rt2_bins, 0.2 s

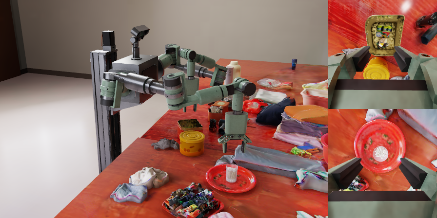R 693 -311 154, 0 0 -100, 91 41 0, 74. L 356 74 186, 0 -1 -100, 84 54 0, 50. Base. Camera 903 -1720 874, -35 87 -34, 93 37 0

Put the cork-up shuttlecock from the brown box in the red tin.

0 128 128 128 128 128 128 1 131 132 127 129 129 134 81 128 128 128
